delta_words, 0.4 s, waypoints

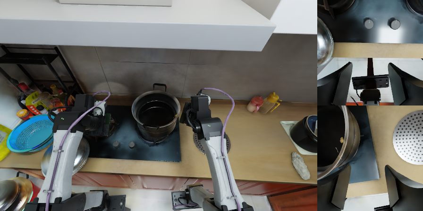R 164 562 389, 9 66 74, 96 15 -25, 61. L -271 589 330, 2 87 48, 100 0 -4, 61. Camera 873, 1 76 65, 100 -1 0

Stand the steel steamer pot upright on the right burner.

R up 11 tipaway 3 ccw 1 tipleft 1 open 1 L right 0 open 1
